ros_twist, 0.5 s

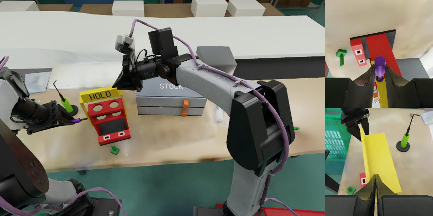R 317 164 251, -19 96 -21, 98 20 -1, 0. L 245 330 136, 30 -6 -95, 89 36 26, 15. Camera -69 -6 628, 64 3 -77, 7 -100 2

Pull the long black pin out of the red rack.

right_twist: {linear: {x: 0.000, y: 0.000, z: 0.000}, angular: {x: 0.00, y: 0.00, z: 0.00}}
right_gripper: {position: 0.000}
left_twist: {linear: {x: -0.046, y: 0.113, z: 0.000}, angular: {x: 0.01, y: 0.01, z: 0.00}}
left_gripper: {position: 0.000}
